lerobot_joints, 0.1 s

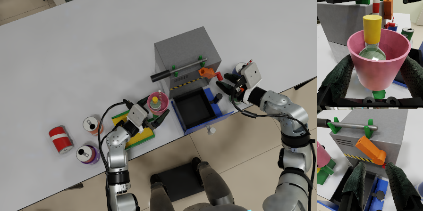R joints -27 -47 -16 -9 54 70 15, 379 -200 208, 80 42 -43, 39 -91 -16, 29. L joints -42 28 -16 22 -22 17 -51, 387 10 144, 44 -88 -18, -89 -45 0, 62. Camera 175 81 869, 28 -10 -96, -33 -94 0
{"right_j1.pos": -27.4, "right_j2.pos": -46.5, "right_j3.pos": -16.3, "right_j4.pos": -8.7, "right_j5.pos": 54.1, "right_j6.pos": 70.2, "right_j7.pos": 15.3, "right_grip.pos": 39, "left_j1.pos": -41.9, "left_j2.pos": 28.1, "left_j3.pos": -16.4, "left_j4.pos": 22.1, "left_j5.pos": -21.5, "left_j6.pos": 16.8, "left_j7.pos": -50.9, "left_grip.pos": 84}

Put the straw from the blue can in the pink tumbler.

{"right_j1.pos": -24.2, "right_j2.pos": -42.3, "right_j3.pos": -22.4, "right_j4.pos": -7.4, "right_j5.pos": 53.8, "right_j6.pos": 71.3, "right_j7.pos": 6.7, "right_grip.pos": 40, "left_j1.pos": -41.9, "left_j2.pos": 28.1, "left_j3.pos": -16.4, "left_j4.pos": 22.1, "left_j5.pos": -21.5, "left_j6.pos": 16.8, "left_j7.pos": -50.9, "left_grip.pos": 29}
